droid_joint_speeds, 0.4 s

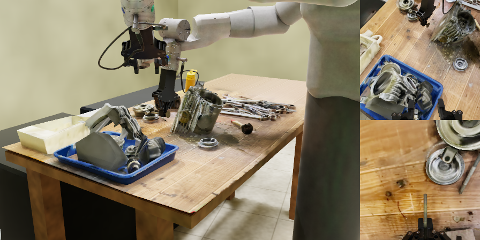R joints 55 8 -60 -57 136 36 -74, 496 -19 46, 7 19 -98, -25 -95 -20, 4. L joints 33 77 -33 -115 -40 36 -59, 360 272 242, 31 -59 -74, -88 -47 1, 36. Camera -85 950 373, 45 -84 -30, -88 -47 0

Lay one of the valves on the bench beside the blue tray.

[0.02, -0.51, -0.19, 0.18, -0.10, -0.03, 0.02, 1.00, 0.00, 0.00, 0.00, 0.00, 0.00, 0.00, 0.00, 0.49]
